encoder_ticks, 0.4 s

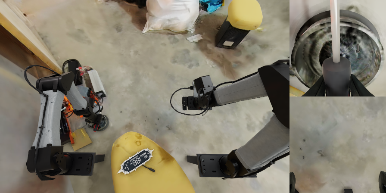R joints 13 112 35 0 3 13, 282 -252 334, 23 0 -97, 1 -100 0, 96. L joints 10 178 69 16 -1 18, 242 352 67, -6 0 -100, -14 -99 1, 26. Camera 50 2 997, 39 1 -92, 1 -100 0
2198,3325,2446,2053,2084,2190,96,2156,4076,2832,2231,2040,2248,26

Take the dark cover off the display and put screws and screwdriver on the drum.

2198,3325,2446,2053,2084,2190,97,2157,4108,2861,2229,2039,2248,15
